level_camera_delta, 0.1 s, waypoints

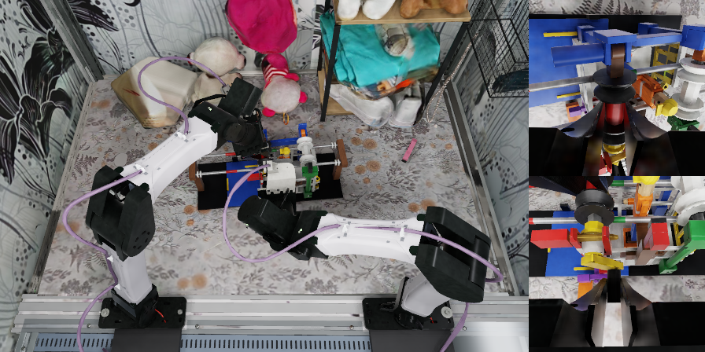R 0 826 411, -8 41 91, 100 0 8, 14. L -31 808 516, 33 85 41, 92 -39 7, 19. Camera 963, -3 87 49, 100 3 0

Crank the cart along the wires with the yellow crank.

R499501507500500500495 L500502499500501501481
